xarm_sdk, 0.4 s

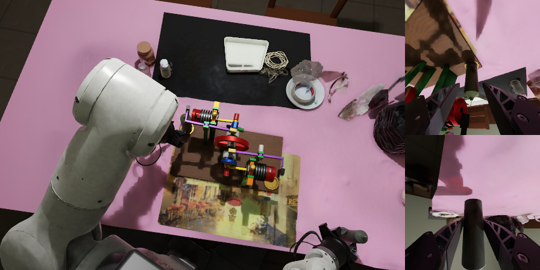R 368 -398 78, 68 -47 -56, 57 82 0, 37. L 381 233 119, 56 -7 -83, 14 99 0, 46. Camera 152 -5 960, 28 17 -95, 53 -85 0
right.set_servo_cartesian([368.1, -397.5, 78.1, 179.5, 56.0, 144.9])
right.set_gripper_position(392)
left.set_servo_cartesian([381.1, 233.4, 119.4, 179.7, 34.2, 172.0])
left.set_gripper_position(492)

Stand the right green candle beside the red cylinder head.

right.set_servo_cartesian([388.7, -371.3, 81.7, 177.5, 57.6, 150.7])
right.set_gripper_position(0)
left.set_servo_cartesian([381.1, 233.2, 119.4, 179.7, 34.2, 172.0])
left.set_gripper_position(495)
